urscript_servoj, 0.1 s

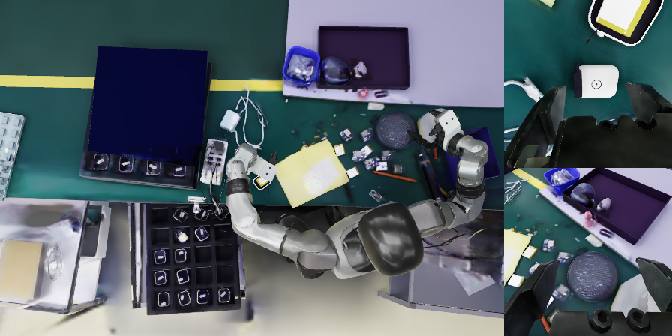R joints 0 -49 -49 -37 21 82 63, 236 -277 162, 74 31 -60, 37 -93 -3, 81. L joints -65 60 -64 31 15 -35 -73, 301 211 18, 0 0 -100, -67 74 0, 61. Camera 70 269 1400, 16 -5 -99, -32 -95 0
servoj([-0.0019, -0.8491, -0.8613, -0.6421, 0.3582, 1.4293, 1.0948]) # right
rq_move(0) # right
servoj([-1.1392, 1.0484, -1.1145, 0.5462, 0.2668, -0.6113, -1.2707]) # left
rq_move(64) # left

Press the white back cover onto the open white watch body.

servoj([-1.1270, 1.0324, -1.1260, 0.5748, 0.2813, -0.6317, -1.2488]) # left
rq_move(68) # left
